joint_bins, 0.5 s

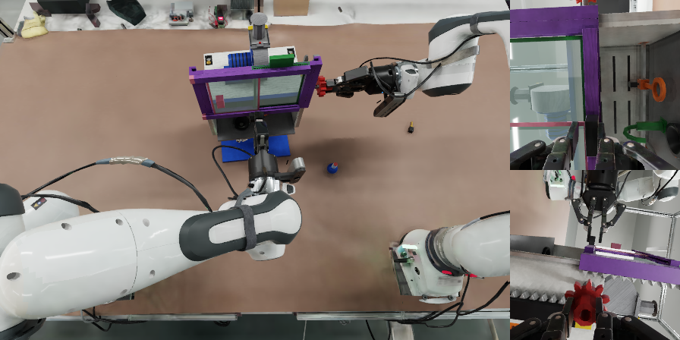R joints 13 5 -5 -138 92 91 116, 426 -183 327, -11 99 -1, -18 -1 98, 24. L joints 53 -25 -135 -125 85 102 -51, 322 18 322, 100 9 2, 2 2 -100, 22. Camera -51 23 935, 35 0 -94, 0 -100 -1

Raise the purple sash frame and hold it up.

131 129 131 129 133 132 128 0 128 127 128 129 128 128 128 61
